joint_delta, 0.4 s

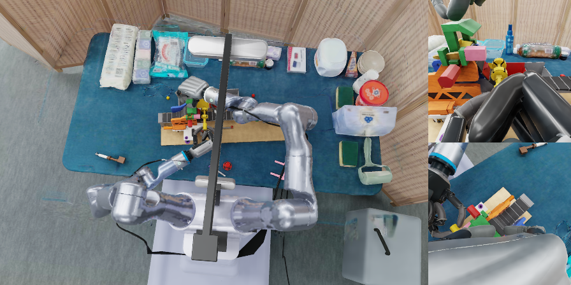R joints 99 -79 10 -79 -49 15 0, 408 144 203, -40 33 -85, 57 82 4, 12, tips -10 102 112, -23 122 132, -28 81 85, -45 82 78, -63 85 73. L joints -3 -110 -29 -81 155 41 98, 350 66 117, 96 12 -26, 12 -99 -1, 15, tips -6 94 115, 14 115 144, 16 84 79, 34 89 74, 51 87 66. Camera -70 -10 1304, 29 3 -96, 9 -100 0

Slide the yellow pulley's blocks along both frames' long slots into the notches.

R502499495498504502497499 L500508502505500509490485t500500500i500500500m500500500l500500500
